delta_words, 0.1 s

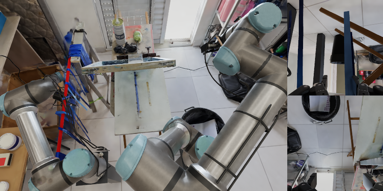R 294 557 531, -4 88 47, -100 0 -8, 88. L -560 1169 607, 91 33 -26, 27 0 96, 49. Camera 989, -2 87 49, 100 3 0

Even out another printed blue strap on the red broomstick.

L left 48 up 49 near 10 ccw 1 tipleft 1 open 1
